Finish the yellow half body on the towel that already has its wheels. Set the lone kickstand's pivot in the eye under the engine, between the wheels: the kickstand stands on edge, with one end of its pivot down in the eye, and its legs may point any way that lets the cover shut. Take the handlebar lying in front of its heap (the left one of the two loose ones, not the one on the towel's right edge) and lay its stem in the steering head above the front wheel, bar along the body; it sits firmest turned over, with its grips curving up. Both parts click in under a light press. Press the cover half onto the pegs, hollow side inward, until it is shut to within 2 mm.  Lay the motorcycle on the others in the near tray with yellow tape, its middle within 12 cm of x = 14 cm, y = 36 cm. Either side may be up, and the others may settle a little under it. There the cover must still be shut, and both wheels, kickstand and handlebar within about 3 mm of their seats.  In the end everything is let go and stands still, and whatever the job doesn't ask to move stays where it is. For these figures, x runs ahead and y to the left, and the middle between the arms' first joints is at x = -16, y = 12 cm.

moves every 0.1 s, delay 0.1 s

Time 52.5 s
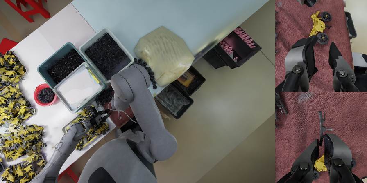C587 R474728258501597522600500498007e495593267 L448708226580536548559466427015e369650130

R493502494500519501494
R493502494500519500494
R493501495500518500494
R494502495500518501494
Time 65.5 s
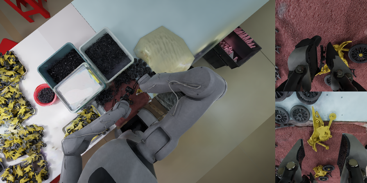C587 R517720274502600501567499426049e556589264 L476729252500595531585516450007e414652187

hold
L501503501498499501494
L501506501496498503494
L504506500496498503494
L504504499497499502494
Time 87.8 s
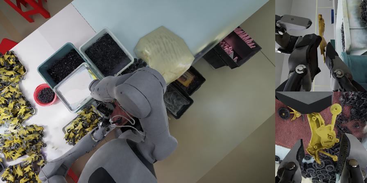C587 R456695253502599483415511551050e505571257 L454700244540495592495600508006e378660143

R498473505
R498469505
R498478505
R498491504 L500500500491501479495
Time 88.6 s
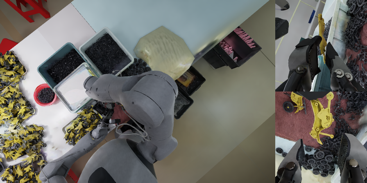C587 R455685255502599483415510551050e509566253 L454701244541495591549586483006e378661141

Re495496494 L498499501479501451495
L498500500479502452495
L497500500479502453495
L497500501479501453495
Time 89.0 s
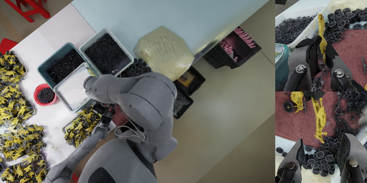C587 R455685255502599483415510551050e508566252 L455701244541495591589523461006e382667133

L498500501479501453495e516514480
R502503497503498503500 L499501500479502453495e517514480
R504505495506496506500 L497501500479501453495
R507506490506495506500 L498500501479502453495
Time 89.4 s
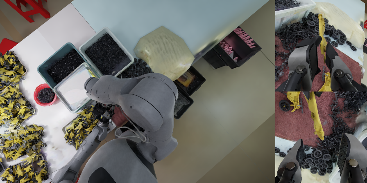C587 R456686255498599488413504549050e509565251 L454700244540495592572439465006e388672125

R507506490506494506500e507493494 L501500501480502453495
R507506490506494506500e506494494 L501500501480502454495e515509489
R508506490507495505500 L502500500479503453495e516509488
R507506491506495505500 L500498500488501473495
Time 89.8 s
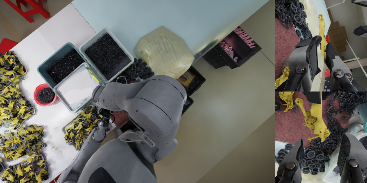C587 R457688252490599497410492543050e512563250 L454700244540495591520403486006e392674122

R506505492505495504500 L500498500498500494495
R505504493504497503500 L501498500
R504503495
R503503496502498502500
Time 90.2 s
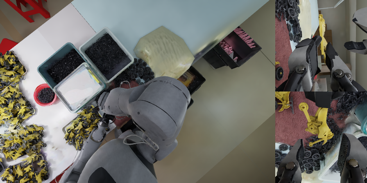C587 R459690250484599503409484537050e514562249 L454700244540495592506400493006e394675120

R503503497503497503500
R505504495503497502500
R504503495503497502500
R503502496
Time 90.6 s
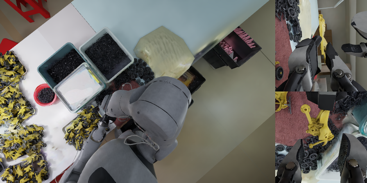C587 R459691249479597508408478532050e514562249 L454700244540495592505400493006e394675120

R503501498
hold
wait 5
R499508500
R498516500499501499500
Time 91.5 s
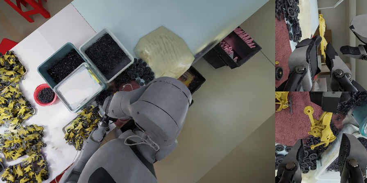C587 R460692248478597508408477531050e513562249 L454700244540495592505400492006e394675120

R500513500
R500511500498501499500
R499511501
R499511500
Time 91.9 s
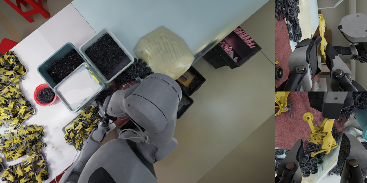C587 R460697249480598506408479533050e509565252 L454700244540495592505400492006e394675120

R499509500
R499507500499500499496
R499506500
R499506500
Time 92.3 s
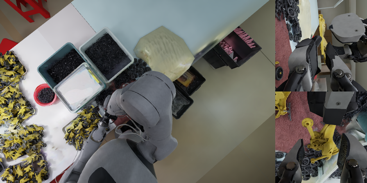C587 R459700249480598506408480533048e507567253 L454700244540495592505400492006e394675120

R499506500
R499505500
R499505500
R499504500
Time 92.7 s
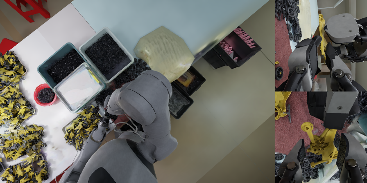C587 R459702249481598505408480533047e506569254 L454700244540495592505400492006e394675120

hold
hold
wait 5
R499500501
R499500501500500500460
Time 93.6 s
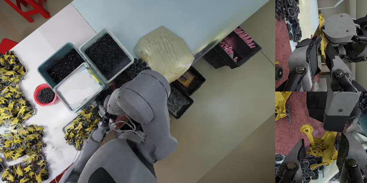C587 R459702249481598505408480533047e505569255 L454700244540495592505400492006e394675120

R500500500500500500460
R500500500500500500466
R500500500500500500466
R500500500500500500466
